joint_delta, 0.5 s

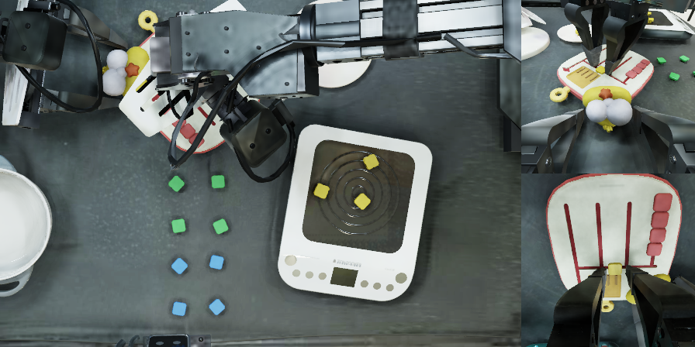R joints 1 26 2 -1 60 -131, -9 -15 35, 1 1 -100, -68 73 0, 18. L joints 5 19 58 16 -49 -7, -9 59 18, -14 -87 -47, -99 14 5, 54. Camera -114 -1 884, 0 -11 -99, 0 -99 11

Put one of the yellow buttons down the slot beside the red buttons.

R506475509499511507499 L500500500500500500460
